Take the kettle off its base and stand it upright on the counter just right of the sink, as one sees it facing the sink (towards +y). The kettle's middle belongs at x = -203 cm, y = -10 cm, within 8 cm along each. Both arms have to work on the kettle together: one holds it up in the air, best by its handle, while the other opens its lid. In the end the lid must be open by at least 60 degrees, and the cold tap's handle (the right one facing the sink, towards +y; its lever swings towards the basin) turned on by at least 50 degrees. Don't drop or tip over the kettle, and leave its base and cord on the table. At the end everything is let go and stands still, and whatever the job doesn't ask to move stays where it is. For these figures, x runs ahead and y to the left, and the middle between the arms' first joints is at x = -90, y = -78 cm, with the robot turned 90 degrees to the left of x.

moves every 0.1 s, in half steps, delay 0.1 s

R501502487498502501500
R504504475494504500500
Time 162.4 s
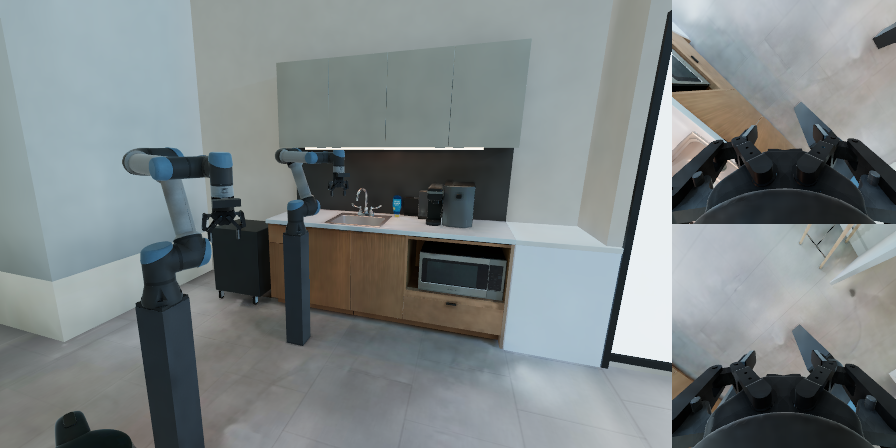C512 R400580544497600504412499453085 L504579823498600501411499453085

R509510437485512501500
R513514402478520504500
R516522360468528505493
R519528327460534506493
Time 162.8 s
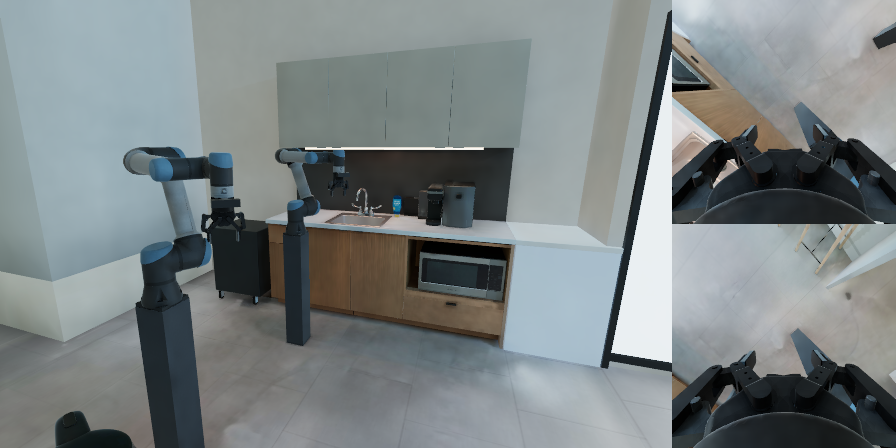C512 R401580537496600499410496457085 L504579823498600501411499453085

R522530304456538508490
R523532291452542507490
R525532284450542508491
R525532280450544508494
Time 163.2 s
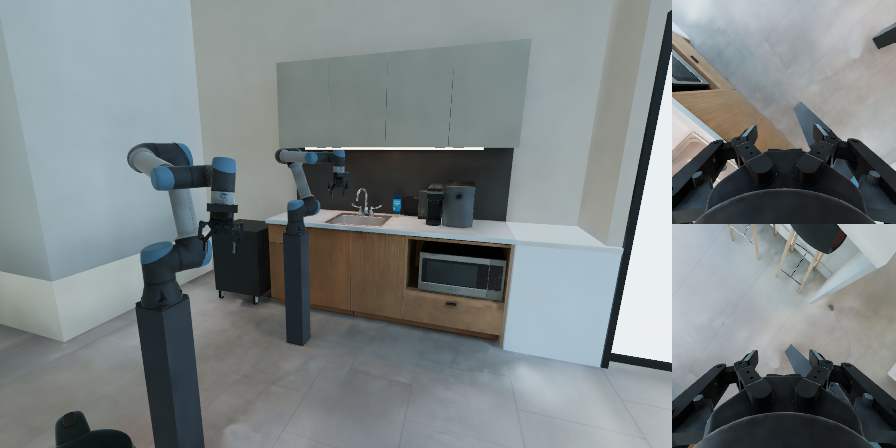C512 R404583515492598482405487472077 L504579823498600501411499453085

R525532278450544508492
R525532278450544508493
R525532278450544508491
R523532278448544509493
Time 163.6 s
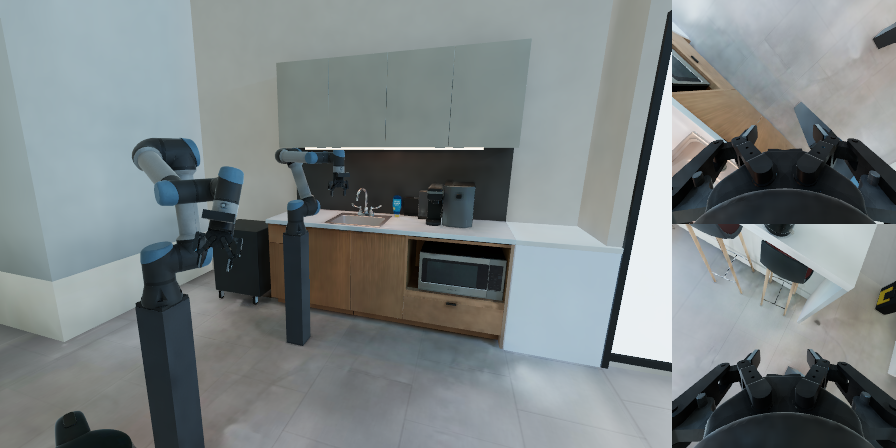C512 R407587488484592464402481493071 L504579823498600501411499453085

R523532280447544507491
R523532280447544507493
R523532280449544506492
R523532280450542508493
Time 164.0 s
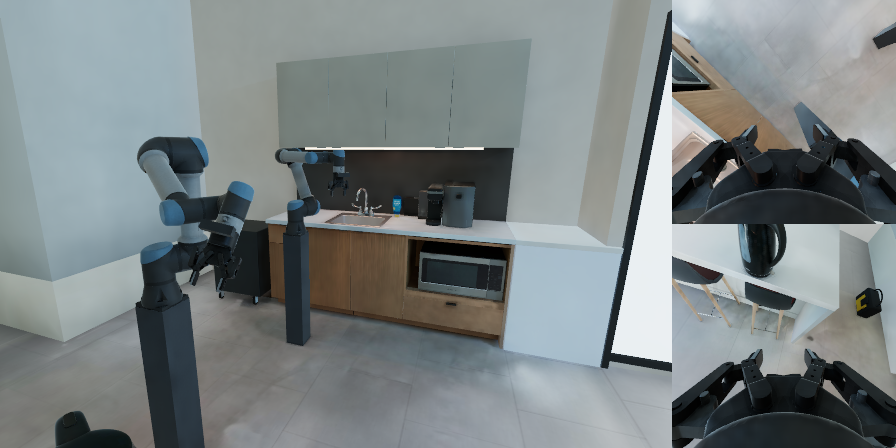C512 R411590462474581448404479516063 L504579823498600501411499453085

R523532280450542508492
R523532280450542508494
R523536263443546508492
R523540246440552510493
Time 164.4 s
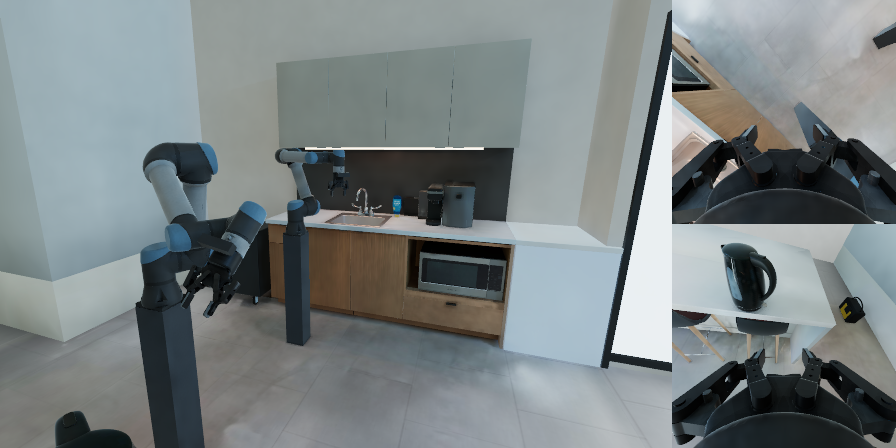C512 R414594435461568438409481537057 L504579823498600501411499453085

R514542250440550510492
R506544261441550509493
R489542304452542507494
R477540340460534506495
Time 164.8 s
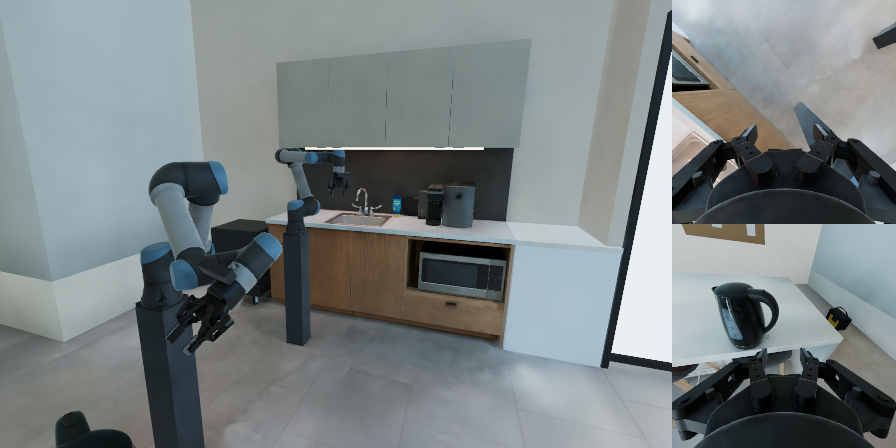C512 R417598405446550433419490558050 L504579823498600501411499453085

R461538378468528505500
R449538404474522503500
R450534429480518503500
R455528448484514502500
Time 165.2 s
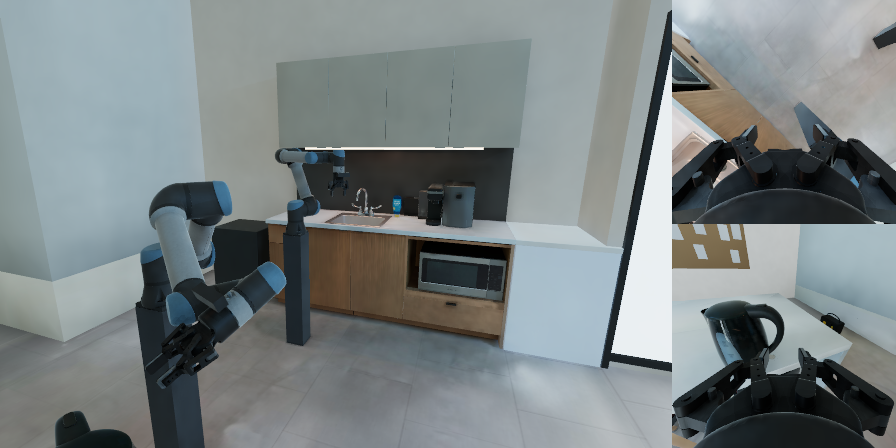C512 R413602389436539433427498569046 L504579823498600501411499453085

R467522468490510502500
R478516480494506502500
R486510490
R492508495
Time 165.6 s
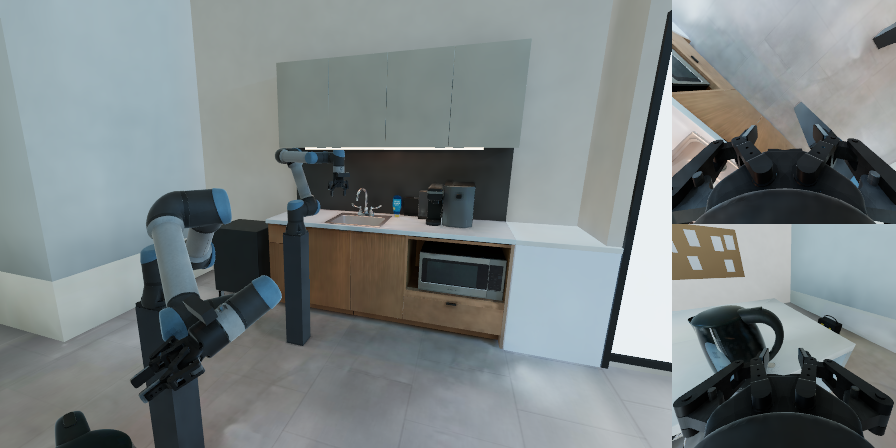C512 R409604384433535434430501572046 L504579823498600501411499453085

R494506496
R495506498
R497506499
R497504499
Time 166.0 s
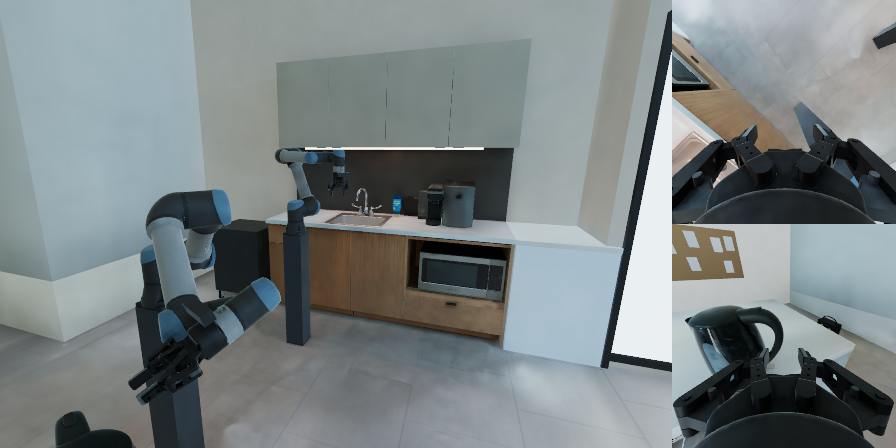C512 R409605383433534435431501572046 L504579823498600501411499453085

hold
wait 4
R492502490
R483506478500498500500
R466512455500496500500
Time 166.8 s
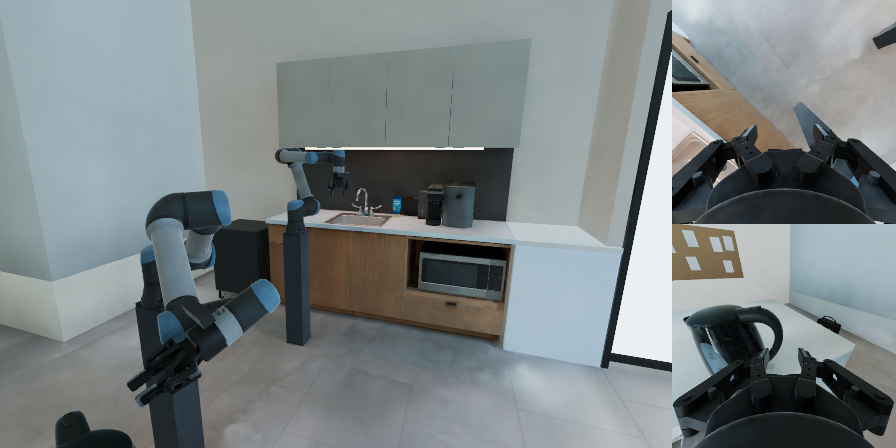C512 R408605383432534435431501572046 L504579823498600501411499453085

R453518436499494498500
R445522426499494498500
R442524423501494497500
R445524431
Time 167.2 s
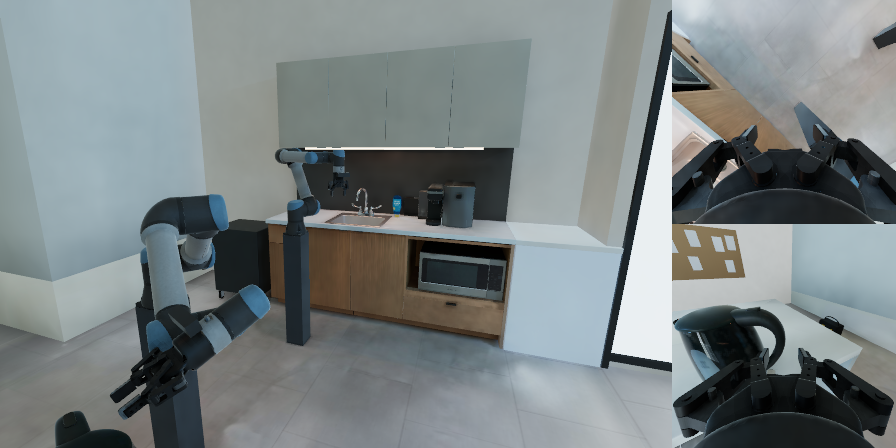C512 R403607376434535434430501571046 L504579823498600501411499453085

R449524438
R452524445
R456524450
R461522457
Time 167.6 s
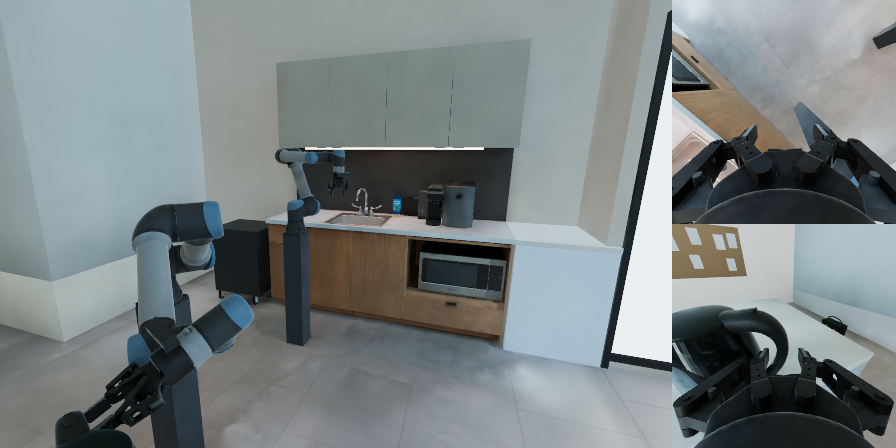C512 R396610368435535433429501570046 L504579823498600501411499453085

R465520462
R475516473
R485510482
R492506490500500500460
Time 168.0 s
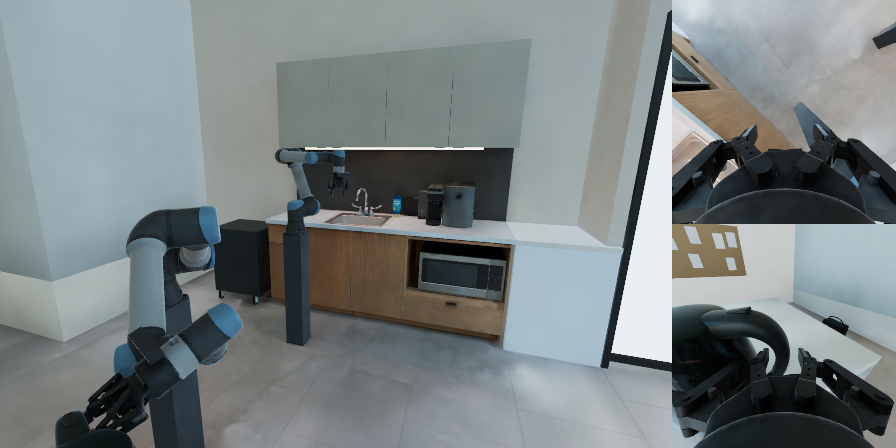C512 R392612364435535433429501570046 L504579823498600501411499453085

R496504495500500500460
R499504498500500500460
hold
R500502500500500500463
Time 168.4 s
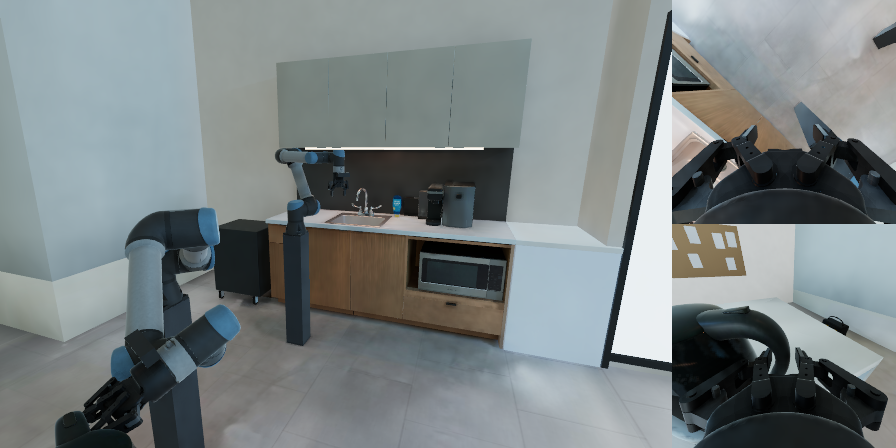C512 R392612363435535433429501570030 L504579823498600501411499453085

R500500500500500500477
R500500500500500500478
R500500500500500500478
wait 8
R500488500
R500476500
R500448500
R501420502
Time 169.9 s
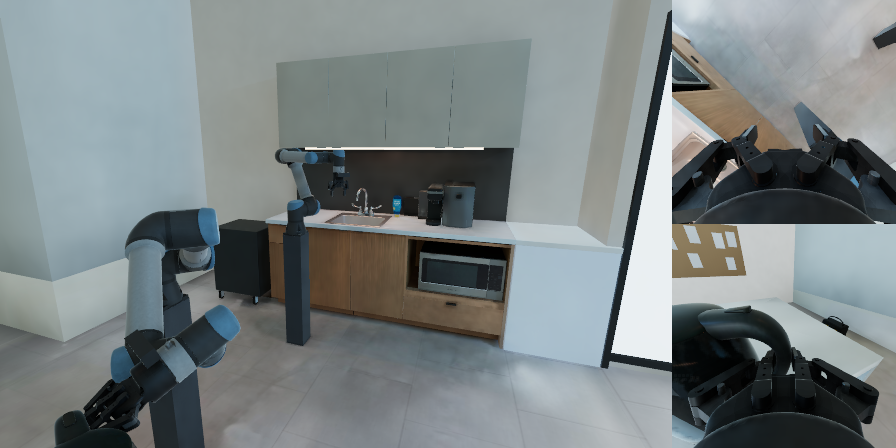C512 R392612363435535433429501570023 L504579823498600501411499453085

R508402510498496501490
R513394519497492499490
R534404551497480499490
R555418584497468499490
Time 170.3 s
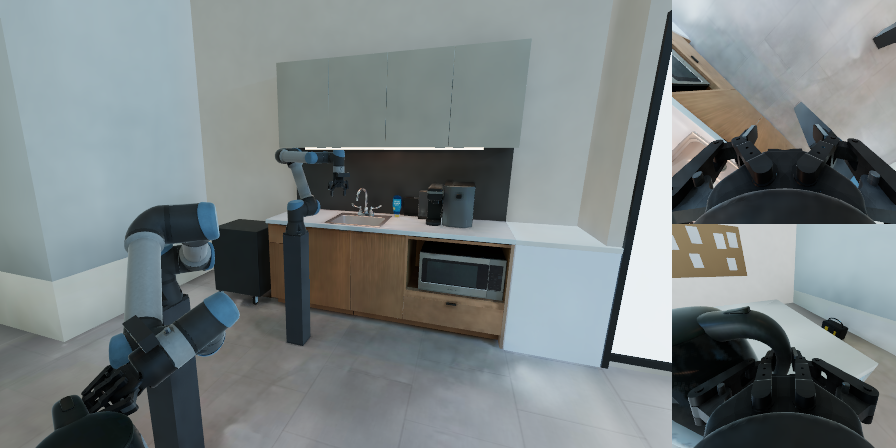C512 R392604364436535432428500569023 L504579823498600501411499453085

R580438624497454499490
R600454655497444499490
R613468678497436499490
R620474692497432499490
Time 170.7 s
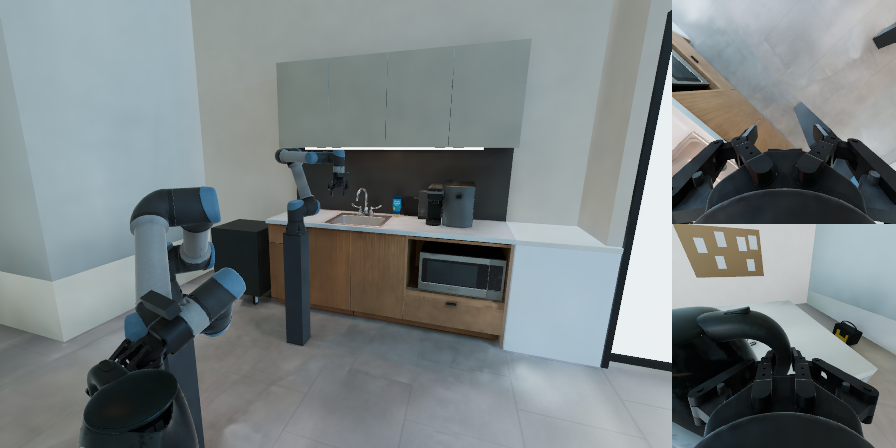C512 R400598376448536423417500556023 L504579823498600501411499453085

R625478699497430499490
R626480703497430499490
R627482705497428499490
R625482705497428499490
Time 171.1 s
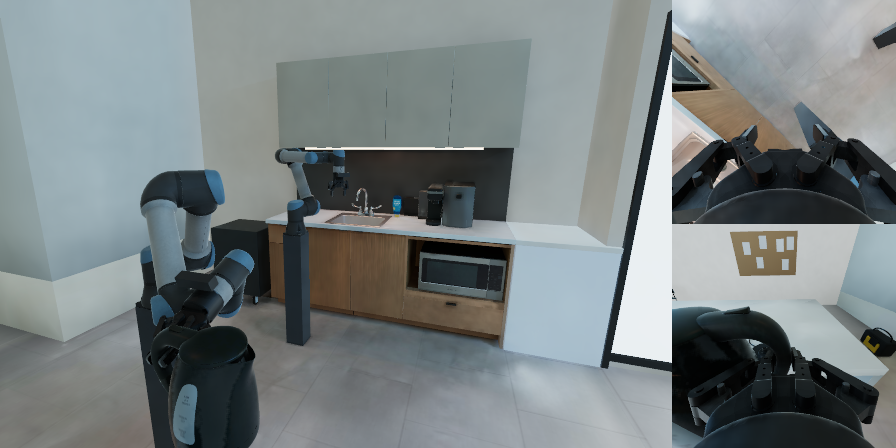C512 R414597399472536411405500531023 L504579823498600501411499453085

R621484701497430499490
R615484696497432499490
R610484694497434499490
R607484693497436499490
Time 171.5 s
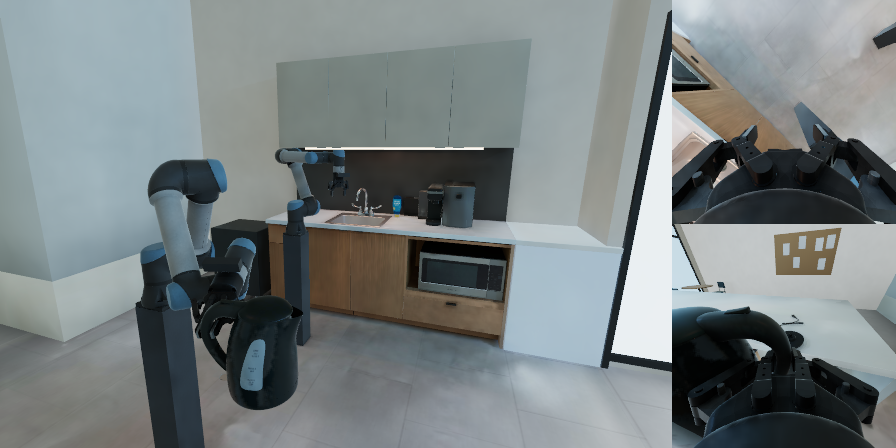C512 R429597422498536407400500502023 L504579823498600501411499453085

R604486696497436497490
R601486697497438497490
R596488703497438497490
R593488706497438499490
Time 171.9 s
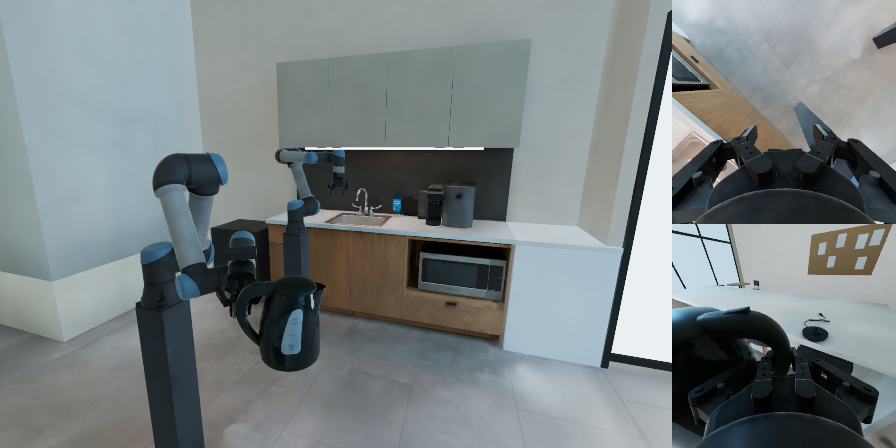C512 R442596445523536410403501476023 L504579823498600501411499453085

R590488710499438498490
R587490713499438498490
R582490717499438498490
R579490720499438498490
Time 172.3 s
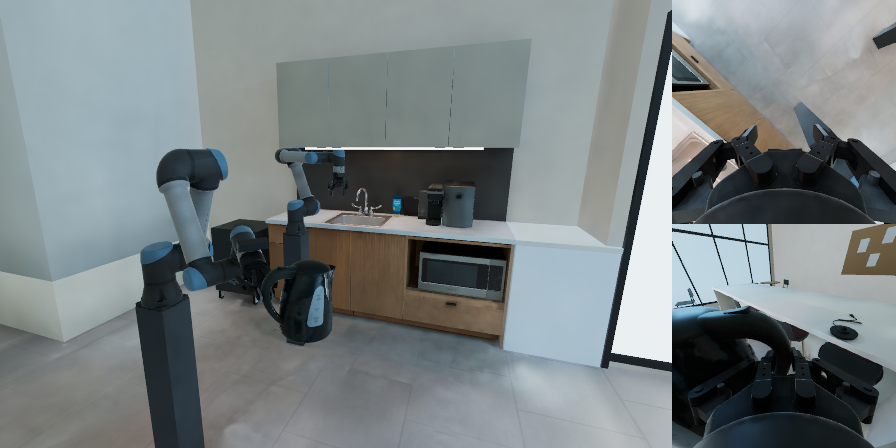C512 R454596472548536420414501449023 L504579823498600501411499453085

R577492725499438498490 L495500487497500497500
R574492729497438499490 L490500474492500496500
R569492733497440499490 L479502437481500490500
R566492736499440496490 L469502405472502487500
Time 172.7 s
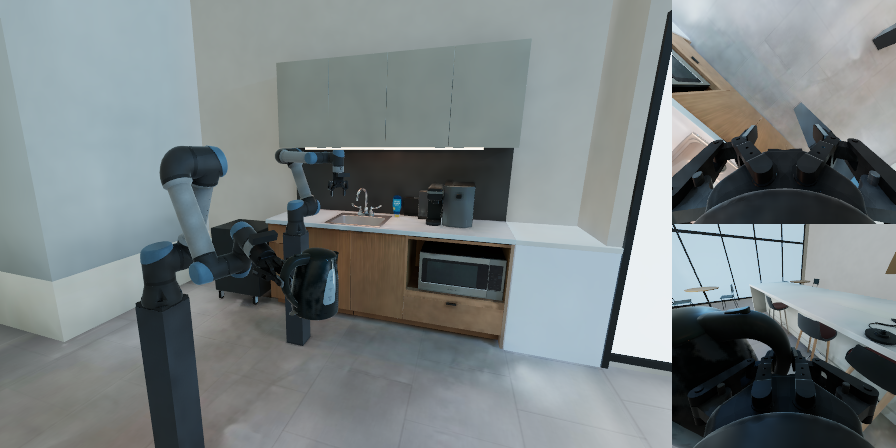C512 R462597495564536433427501431023 L504579822499600500412499453085

R563494739499440496490 L460502374463502482500
R560494742499440498490 L452502352456502478500
R555496748499440498490 L447502338453502477500
R552496751499440498490 L442502332450502476500
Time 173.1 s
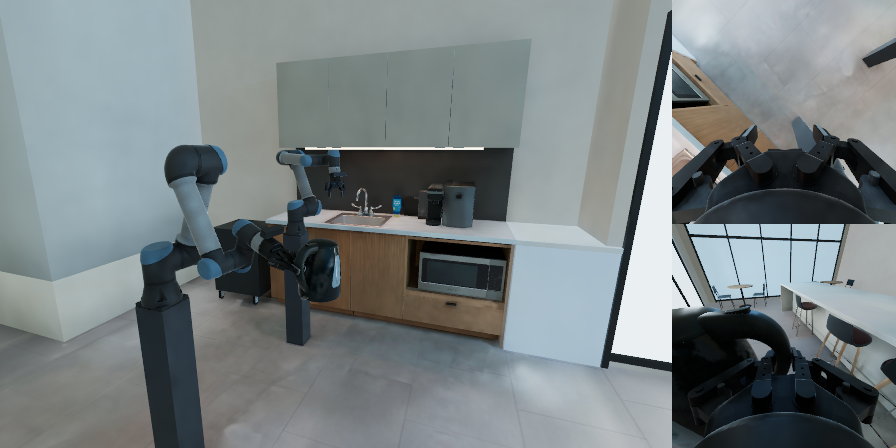C512 R470597523579536450446501416023 L500579808506599487411500454085

R547496755499440498490 L439502329449502476500
R546496758499440498490 L439500329448502474500
R541498756499442498490 L439500329448504474500
R538500753499444498490 L439500329448504474500
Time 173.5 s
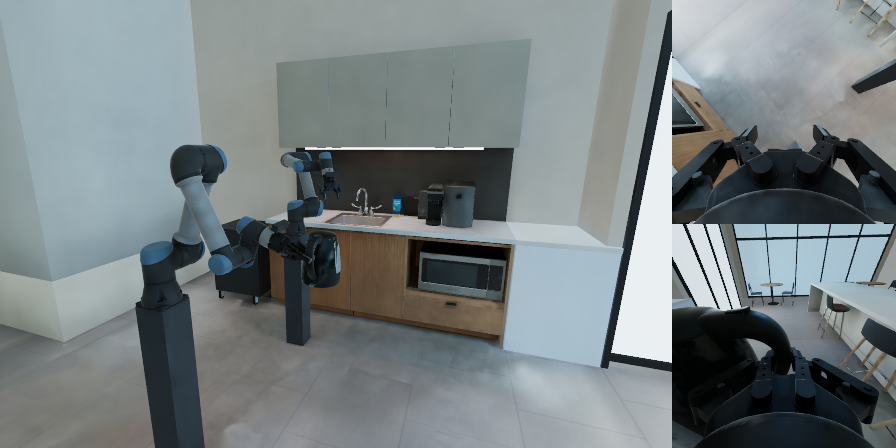C512 R477598552589536471469501405023 L493580788517593467411500455085

R536500747499446498490 L439500329448504474500
R534500743499446498490 L439498329447502477500
R536500741499446498490 L439498329447502477495
R535500739499446498490 L437498329449502476495
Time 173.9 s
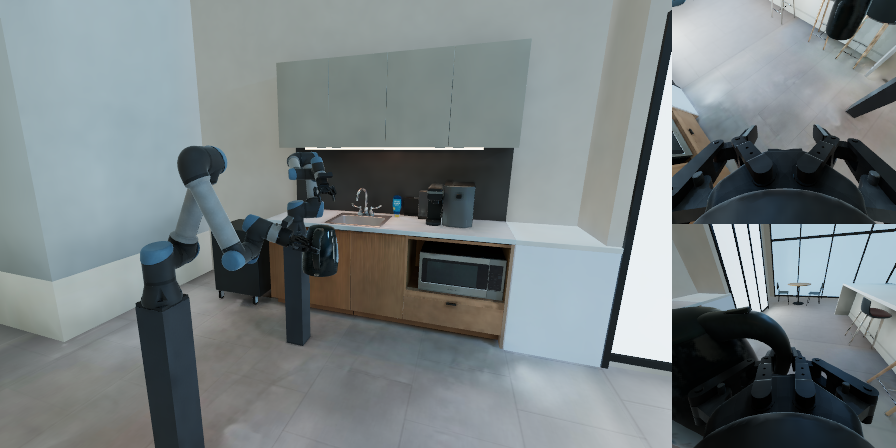C512 R482598582593536492491501400023 L487580767526581448410500456085

R533500739500448500490 L437500329449502476495
R533500739502448499490 L438500331449502476490
R533500739502448499490 L438500331448502474500
R532500738502448499490 L438500333448502474500
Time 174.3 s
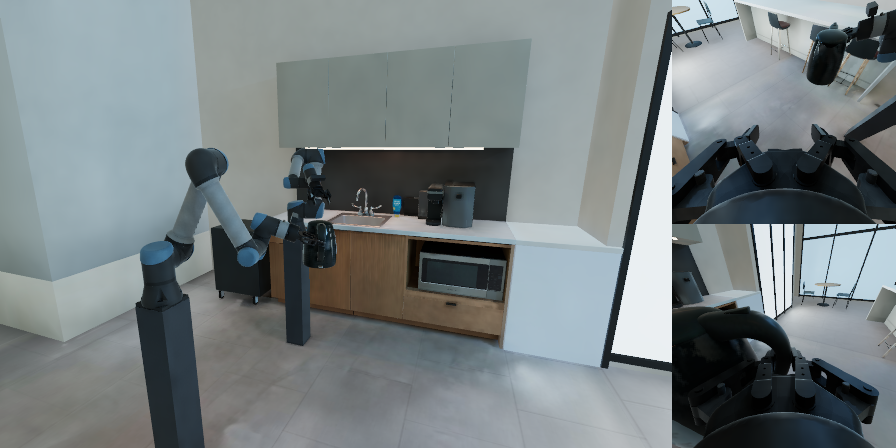C512 R486599610593536512513501401023 L480580746533565432410500457080

R529500724499450498490 L438500333448502474500
R526500710499454498490 L437502336449502476500
R522500680499460498490 L443502351454502479500
R519498655500466500490 L448502364458502479500
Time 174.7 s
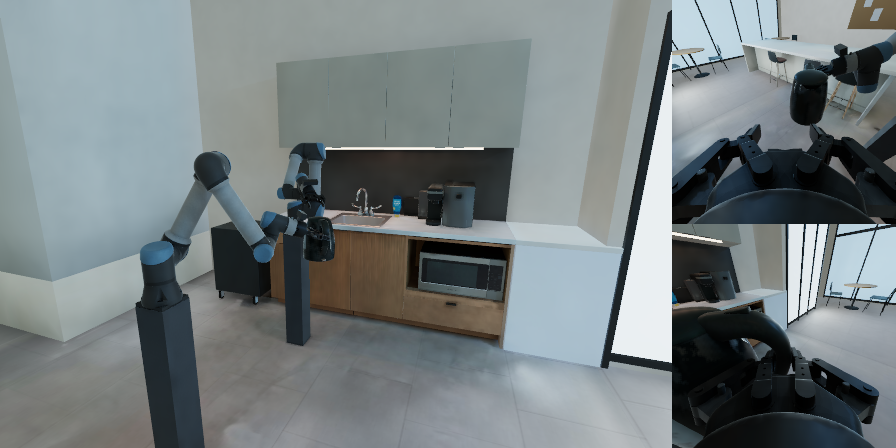C512 R490600636588536531532501405023 L473580726538545419409501458075

R512498619502474499490 L459502394467502485500
R509496588502480499490 L468500418474502488500
R504496558502488499490 L478500446484500491500
R501494538499492498490 L486500467490500495500
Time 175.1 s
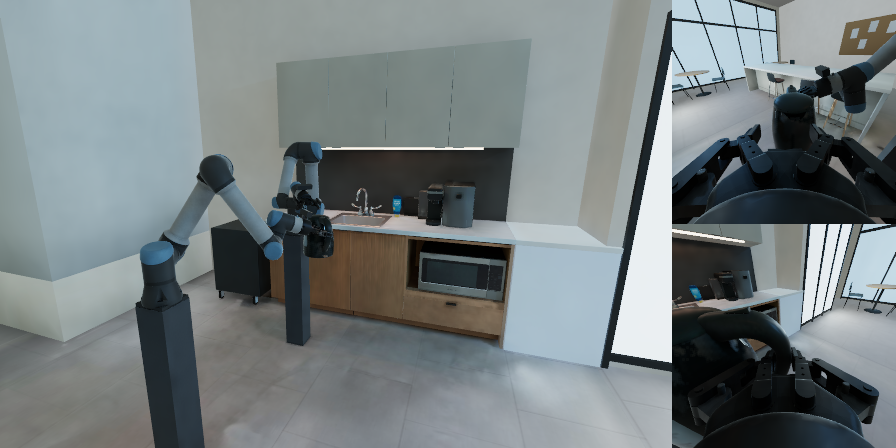C512 R492600652584536541544502410023 L467580711540529413409501458075

R500494523 L493498481495500498500
R499494515 L496498489
R497494510 L497498492
R498494507 L498498494
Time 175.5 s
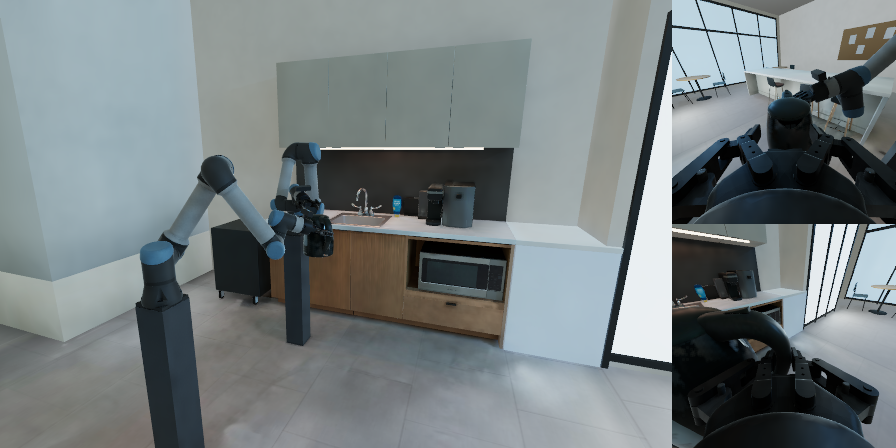C512 R493600654583536542545501411023 L466581709540527413409501458075

R498494505 L497498497
R500494504
R499496503
R500496500
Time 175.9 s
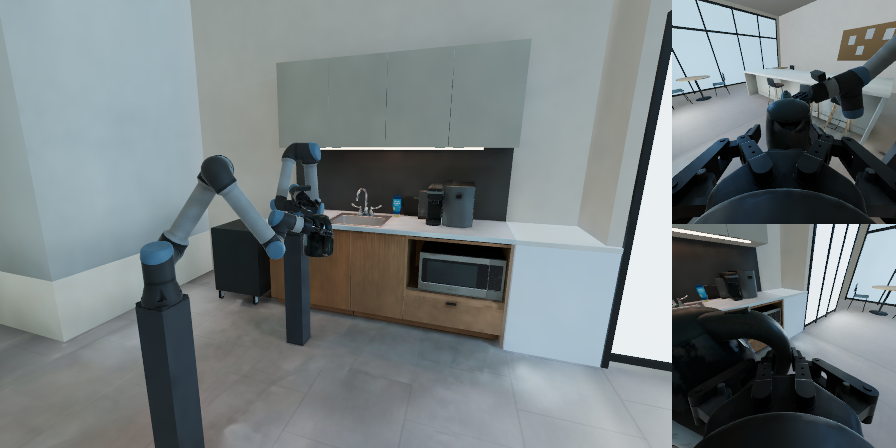C512 R493600655583536543546501411023 L466580709540527413409501458075

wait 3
L503504490
L506508481499498503500
L510520458498496505500
L515530441496494508500
L519532431496494508500
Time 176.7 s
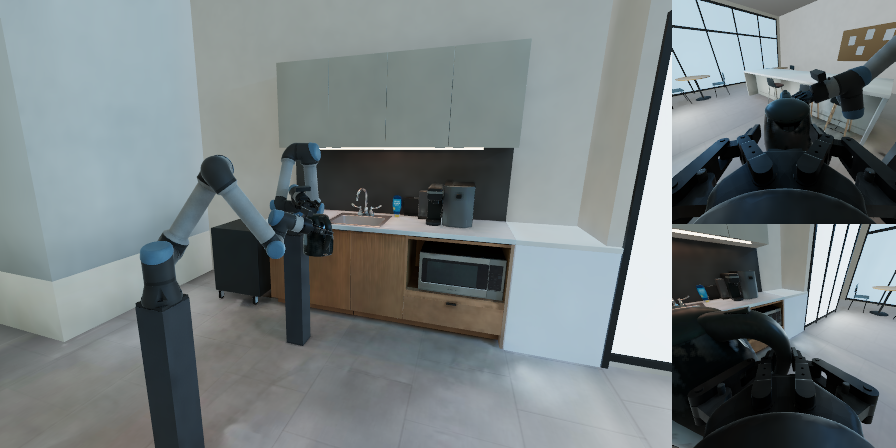C512 R492600655583535543546501411023 L466581706541527413409500458075

L522532426496492508500
L524524432498494505500
L526518437497496503500
L524510450
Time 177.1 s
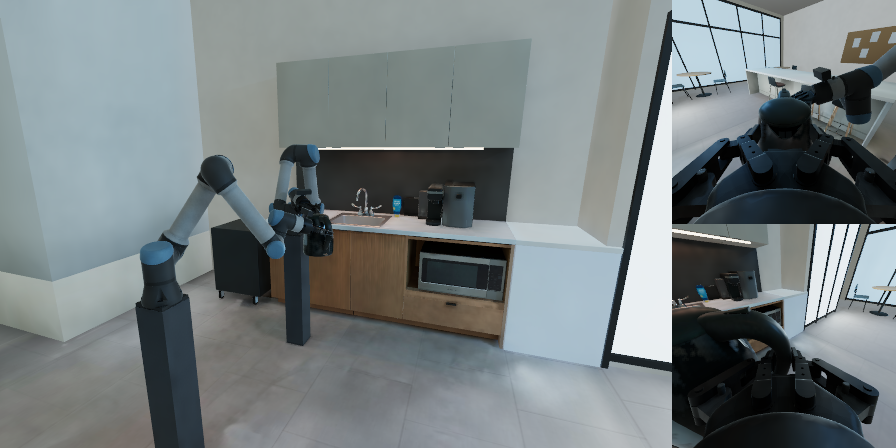C512 R493600655583535543546501411023 L468585698542527413410497456075

L522506460
L519504470
L516502475
L513502483
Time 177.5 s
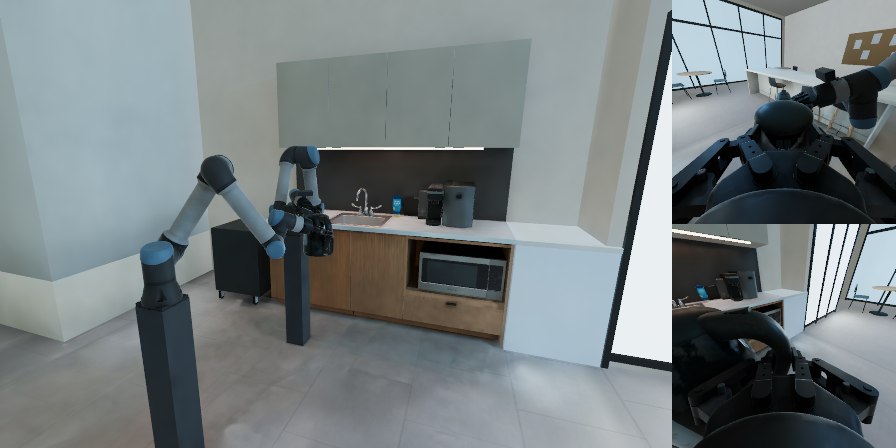C512 R493600655583535543546501411023 L470585692542526413411496455075

L509502490
L507502495
L506502498
L504502499
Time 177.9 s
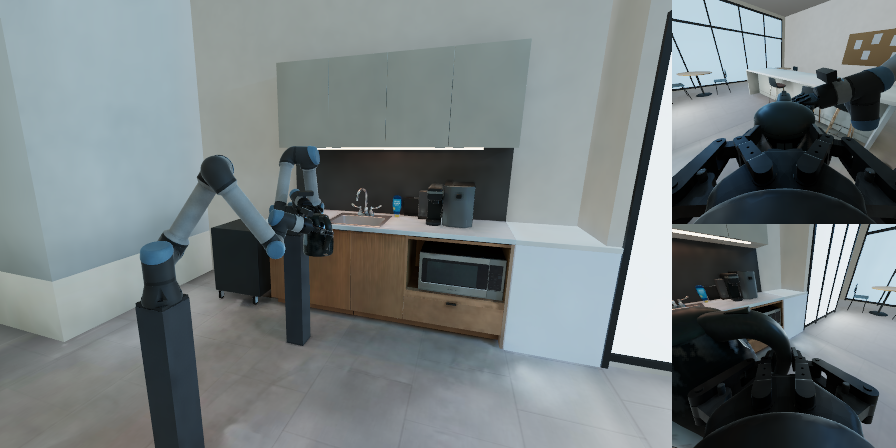C512 R493599654583535543545501411023 L471585691542526413411496455075

L504502499
L504502499
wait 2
R497502503
R497502503 L502498499
R497502503 L502492499
R498500505 L504484499
R498500505 L504476499
R498500505 L504470499
R498500505 L506466498
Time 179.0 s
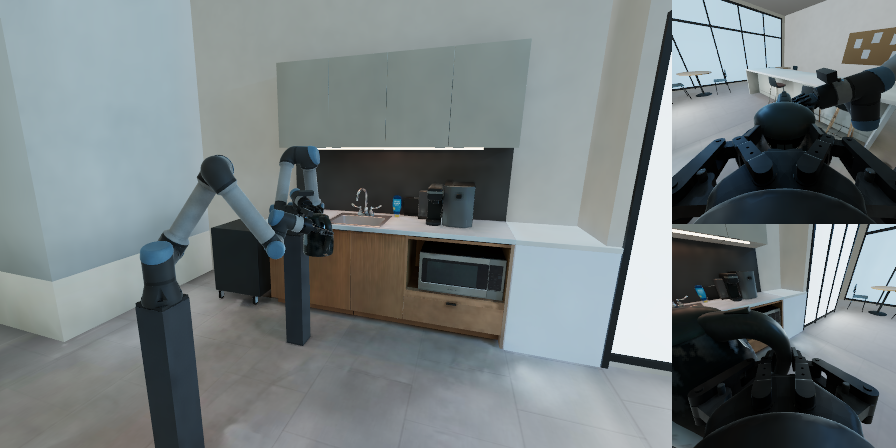C512 R493600654583535543545501411023 L471585691542527413411496455075

R498500505 L507458495
R498500505 L510452492
R498500505 L512444487
R498500505 L515438482
